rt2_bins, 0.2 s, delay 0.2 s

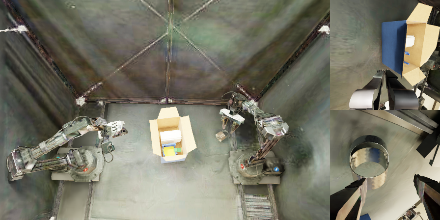R 211 -371 85, -59 5 -81, -68 -57 46, 48. L 112 213 272, 9 -56 -82, 13 -81 57, 0. Camera -234 23 1239, 44 -1 -90, 2 -100 1

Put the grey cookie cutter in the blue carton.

0 128 128 128 127 128 128 22 128 128 128 128 128 128 255
